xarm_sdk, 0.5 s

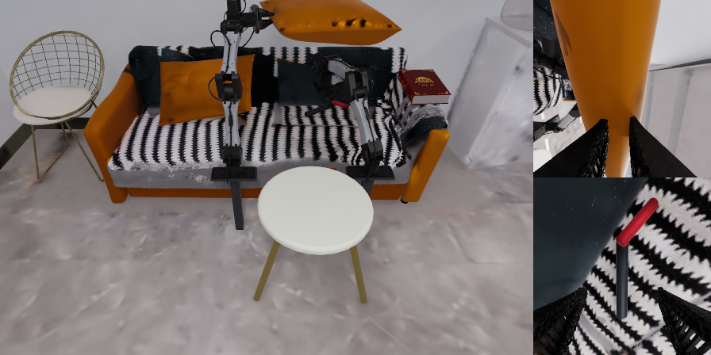R 516 -158 488, 36 -9 -93, -79 -56 -25, 94. L 371 122 949, 25 -97 -1, 3 0 100, 24. Camera -1172 142 1459, 73 1 -68, 0 -100 -1
right.set_servo_cartesian([516.5, -157.5, 488.4, -165.0, -15.8, -59.2])
right.set_gripper_position(850)
left.set_servo_cartesian([371.1, 121.6, 948.9, 90.3, 1.5, 14.3])
left.set_gripper_position(213)

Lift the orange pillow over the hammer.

right.set_servo_cartesian([542.9, -158.1, 402.4, -167.4, -10.0, -56.1])
left.set_gripper_position(0)
